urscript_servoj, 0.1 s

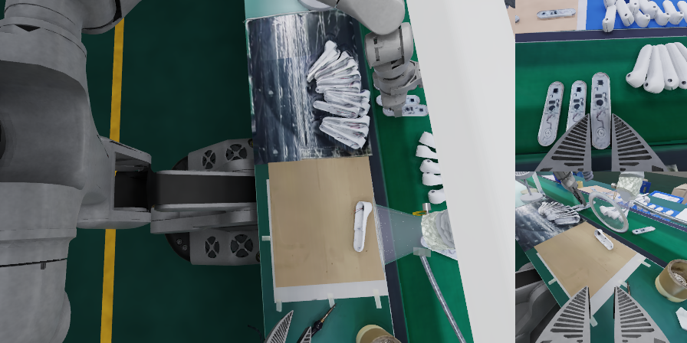R joints -133 -49 62 -130 36 -36 57, 204 -354 149, 50 50 -71, 71 -71 0, 42. L joints -2 36 79 -66 -110 48 39, 578 194 45, 47 -4 -88, -7 -100 0, 33. Base. Camera 130 -138 845, 1 20 -98, 100 -7 0
servoj([-2.3251, -0.8572, 1.0835, -2.2653, 0.6282, -0.6282, 0.9884]) # right
rq_move(166) # right
servoj([-0.0265, 0.6275, 1.3806, -1.1464, -1.9216, 0.8368, 0.6725]) # left
rq_move(185) # left
set_base([0.000, 0.000, 0.0000])

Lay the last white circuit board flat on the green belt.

rq_move(165) # right
servoj([-0.0179, 0.5989, 1.3969, -1.0954, -1.8882, 0.8230, 0.6282]) # left
rq_move(192) # left
